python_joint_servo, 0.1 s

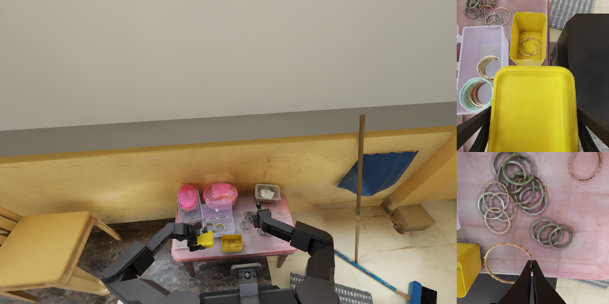R joints -49 29 74 -91 -62 -56 73, 455 -153 120, 14 0 -99, 4 -100 1, 2. L joints 49 -52 -70 90 50 -51 -35, 373 186 168, 1 -58 -81, -100 -2 1, 89. Camera -49 53 1280, 70 -4 -71, -7 -100 -2
right.servo_j([-0.856, 0.511, 1.297, -1.585, -1.089, -0.971, 1.273])
right.gripper.move(0.002)
left.servo_j([0.857, -0.910, -1.214, 1.574, 0.869, -0.894, -0.604])
left.gripper.move(0.089)

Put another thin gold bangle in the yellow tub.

right.servo_j([-0.866, 0.465, 1.360, -1.622, -1.116, -1.058, 1.243])
right.gripper.move(0.000)
left.gripper.move(0.048)
